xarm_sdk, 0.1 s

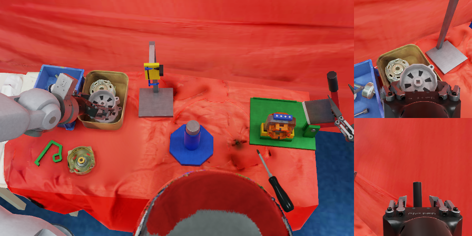R 502 -313 295, 84 53 13, 46 -81 35, 51. L 519 313 87, 56 -26 -79, -43 -90 0, 82. Camera -33 21 1107, 46 5 -89, 12 -99 0
right.set_servo_cartesian([502.3, -312.5, 294.6, 70.3, -68.0, 140.6])
right.set_gripper_position(427)
left.set_servo_cartesian([519.5, 312.7, 87.1, -179.9, -37.8, -25.3])
left.set_gripper_position(684)

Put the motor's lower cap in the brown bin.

right.set_servo_cartesian([502.3, -312.5, 294.6, 70.4, -68.0, 140.5])
right.set_gripper_position(416)
left.set_servo_cartesian([520.9, 314.2, 86.4, -179.8, -38.0, -25.2])
left.set_gripper_position(339)
